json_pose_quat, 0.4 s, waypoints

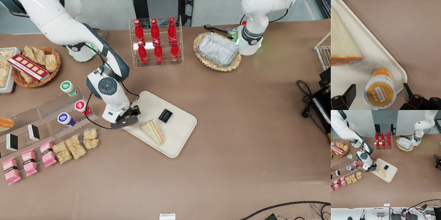R 504 324 86, 1 0 -100, 25 -97 0, 82. Camera 863 541 1051, -38 -2 -92, 4 100 -4
{"arm": {"position": [0.504, 0.324, 0.086], "rotation": [0.000, 0.992, 0.128, 0.003], "gripper": 0.082}}

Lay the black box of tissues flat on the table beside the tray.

{"arm": {"position": [0.477, 0.385, 0.136], "rotation": [-0.002, 1.000, -0.017, -0.002]}}
